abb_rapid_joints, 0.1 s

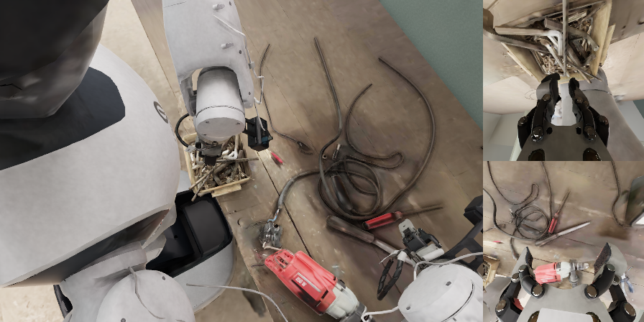R joints -46 -18 72 -114 -15 15 80, 460 -348 220, 55 14 -82, 26 -97 1, 120. L joints -43 -87 35 -121 -91 44 -24, 184 26 98, -15 6 -99, -37 -93 0, 16. Camera 145 -233 775, 14 30 -94, 91 -42 0
T_ROB_R: MoveAbsJ [-46.3,-18.2,71.7,-114.0,-15.2,14.6,79.7], vmax, fine, tool0;
T_ROB_R: g_MoveTo 120.2;
T_ROB_L: MoveAbsJ [-43.3,-87.1,34.5,-120.7,-90.6,43.9,-23.8], vmax, fine, tool0;
T_ROB_L: g_MoveTo 16.0;

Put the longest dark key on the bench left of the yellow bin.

T_ROB_L: MoveAbsJ [-42.9,-87.5,34.9,-120.7,-90.8,43.8,-23.0], vmax, fine, tool0;
T_ROB_L: g_MoveTo 16.2;
